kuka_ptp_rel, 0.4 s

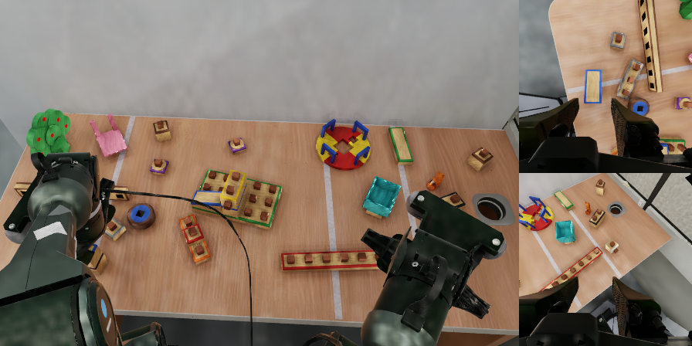R joints -31 42 -32 -5 60 7, 135 -247 142, 37 -27 -89, -58 -81 0, 52. L joints 20 72 -38 14 55 -66, 174 269 86, 4 23 -97, 98 -17 0, 52. Camera -112 -31 712, 58 3 -81, 6 -100 0

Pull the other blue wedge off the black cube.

R: GRIP(53.0)
L: PTP_REL {A1 -0.02, A2 -0.08, A3 0.00, A4 0.00, A5 0.10, A6 0.06}
L: GRIP(53.1)
